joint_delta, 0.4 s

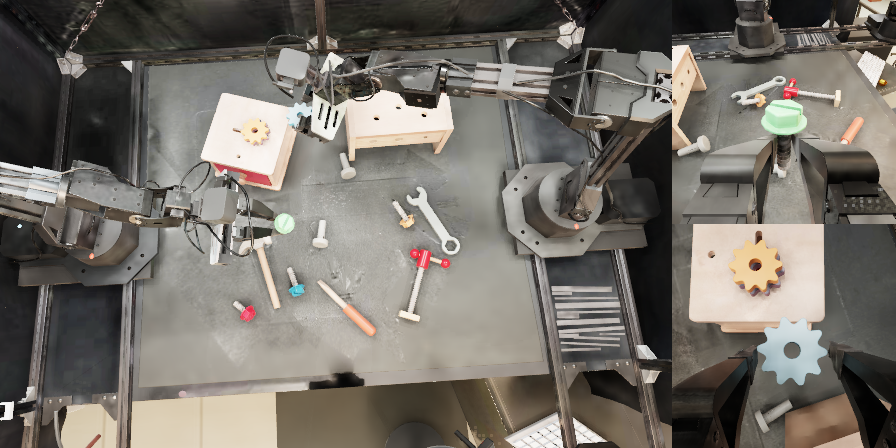R joints -21 13 3 4 38 -7, 178 44 167, 15 57 -81, 97 -25 0, 54. L joints -8 -25 57 -15 -6 17, -40 92 196, -10 -90 -43, -99 11 -1, 9. Camera -216 2 931, 23 -1 -97, -6 -100 0

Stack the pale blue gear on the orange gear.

R551652271437560589489 L500500500500500500491
